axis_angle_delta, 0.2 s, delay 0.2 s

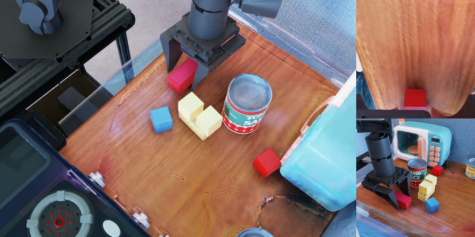R 265 82 20, 0 -11 -99, 100 -3 0, 54. Camera 491 -186 552, -30 34 -89, 75 66 0

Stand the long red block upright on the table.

position: 0.1 0.0 0.1; rotation: -0.73 -0.68 0.06 0.4; gripper: 0.0
